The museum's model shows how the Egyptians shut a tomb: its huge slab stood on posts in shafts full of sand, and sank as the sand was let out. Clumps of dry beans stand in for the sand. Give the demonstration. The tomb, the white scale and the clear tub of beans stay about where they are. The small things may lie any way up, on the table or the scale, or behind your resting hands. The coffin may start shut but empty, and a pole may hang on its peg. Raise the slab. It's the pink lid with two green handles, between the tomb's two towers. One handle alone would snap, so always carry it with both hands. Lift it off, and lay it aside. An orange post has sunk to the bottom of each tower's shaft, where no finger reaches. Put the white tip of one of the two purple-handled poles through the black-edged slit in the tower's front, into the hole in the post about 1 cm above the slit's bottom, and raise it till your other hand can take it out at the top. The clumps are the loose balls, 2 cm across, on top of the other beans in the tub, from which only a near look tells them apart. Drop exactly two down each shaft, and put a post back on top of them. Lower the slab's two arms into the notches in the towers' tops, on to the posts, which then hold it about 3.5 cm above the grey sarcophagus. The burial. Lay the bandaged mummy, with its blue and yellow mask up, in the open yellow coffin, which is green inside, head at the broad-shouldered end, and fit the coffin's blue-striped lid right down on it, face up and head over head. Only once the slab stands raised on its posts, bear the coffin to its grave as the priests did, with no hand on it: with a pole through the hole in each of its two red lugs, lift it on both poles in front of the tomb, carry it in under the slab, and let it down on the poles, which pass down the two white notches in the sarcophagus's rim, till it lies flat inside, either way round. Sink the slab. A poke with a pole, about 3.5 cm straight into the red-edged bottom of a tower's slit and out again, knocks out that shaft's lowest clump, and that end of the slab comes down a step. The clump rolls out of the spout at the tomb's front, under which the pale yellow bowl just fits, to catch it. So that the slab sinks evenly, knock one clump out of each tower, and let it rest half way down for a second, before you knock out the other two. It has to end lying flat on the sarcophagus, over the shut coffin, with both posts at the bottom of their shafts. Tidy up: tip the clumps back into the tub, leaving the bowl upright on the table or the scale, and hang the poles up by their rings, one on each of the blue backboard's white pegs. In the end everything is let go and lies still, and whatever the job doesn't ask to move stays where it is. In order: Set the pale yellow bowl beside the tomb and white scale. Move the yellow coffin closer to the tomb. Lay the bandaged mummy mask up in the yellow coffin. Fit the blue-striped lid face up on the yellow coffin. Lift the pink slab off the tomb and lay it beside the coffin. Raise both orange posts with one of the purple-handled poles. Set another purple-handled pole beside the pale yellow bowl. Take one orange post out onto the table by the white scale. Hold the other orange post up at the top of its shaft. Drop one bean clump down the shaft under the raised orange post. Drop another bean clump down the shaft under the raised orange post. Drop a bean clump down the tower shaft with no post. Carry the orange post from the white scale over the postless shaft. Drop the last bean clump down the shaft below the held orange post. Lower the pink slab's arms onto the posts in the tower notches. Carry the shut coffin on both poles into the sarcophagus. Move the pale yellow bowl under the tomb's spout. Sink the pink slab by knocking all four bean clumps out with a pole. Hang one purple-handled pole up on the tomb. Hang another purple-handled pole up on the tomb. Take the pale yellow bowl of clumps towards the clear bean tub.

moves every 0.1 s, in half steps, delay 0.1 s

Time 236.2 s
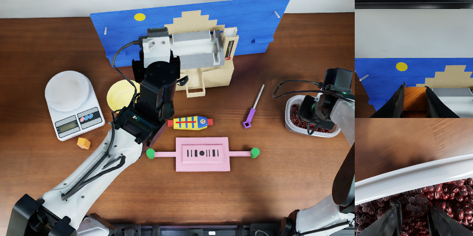C570 R598716328516596525589497455025 L481647351488516598599501512021

R497516492
R497516492
R497514492
R497516492496500500488
R497514492496500500488
R500514489496500500494
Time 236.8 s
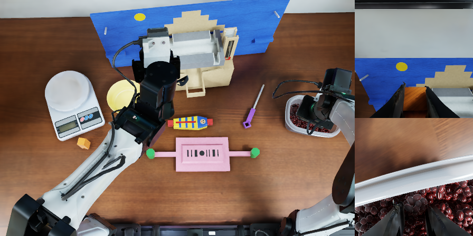C570 R598717329515596525589498455019 L481647351488516598599501512021

R502514490496502500495
R502514490496502500495
R500512489496500500495
R504504500498500499505
R507494509501502498500
R503472508
R502448505498500499500
R499422502498500499500
R498398504
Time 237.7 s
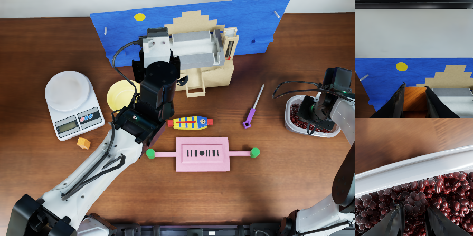C570 R597715326513597518589496455019 L481647351488516598599501512021

R489382511510496496500
R479374515514492497500
R455392525512482498500
R436412528506474500500
R439432527506474502500
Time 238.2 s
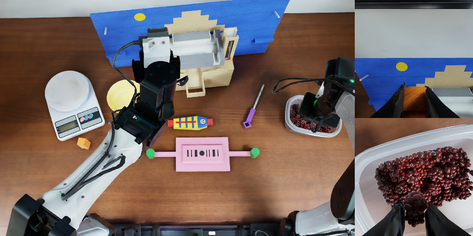C570 R590703323511599512592495462019 L481647351488516598599501512021

R453442528507478503500
R477454525510486502500
R485460524510490502500
R493466521510492502500
R495466522510494502500
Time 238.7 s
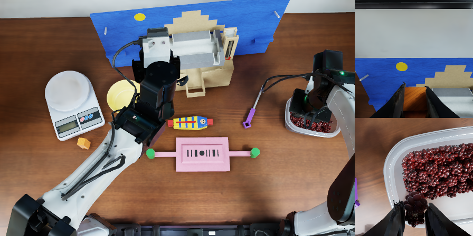C570 R585700324509599512595495468019 L481647351488516598599501512021

R494466519510494502500
R496468520510494502500
R495474517508494501500
R496480509506496500500
R498486504
